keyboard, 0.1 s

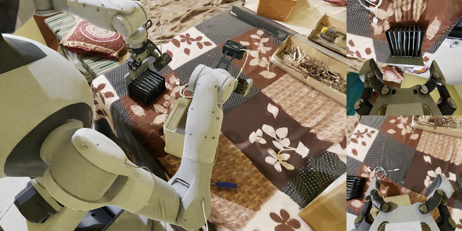R 204 620 622, 43 59 68, 84 0 -54, 126. L -116 694 754, 8 99 11, -61 14 -78, 126. Camera 839, 0 80 60, 100 0 0

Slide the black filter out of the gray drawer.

L> d1 f8 w1 x1
